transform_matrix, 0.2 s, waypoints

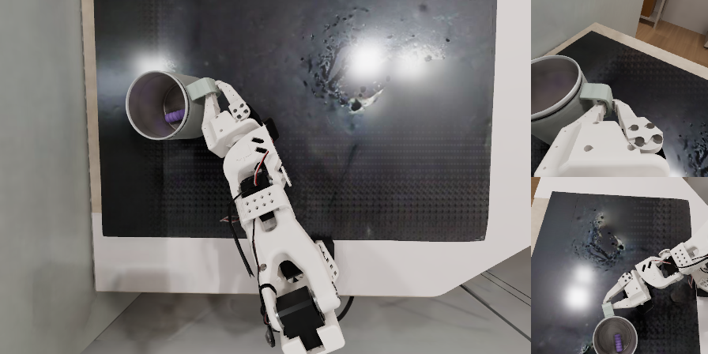R 246 100 88, 80 35 -49, 46 -88 12, 5. Camera 163 21 544, -8 6 -100, -1 -100 -6
matrix: 0.389 0.457 0.800 0.246 0.318 -0.882 0.349 0.100 0.865 0.118 -0.488 0.088; gripper: 0.005

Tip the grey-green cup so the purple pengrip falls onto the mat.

matrix: 0.239 0.526 0.816 0.256 0.557 -0.763 0.329 0.090 0.795 0.376 -0.476 0.138; gripper: 0.000
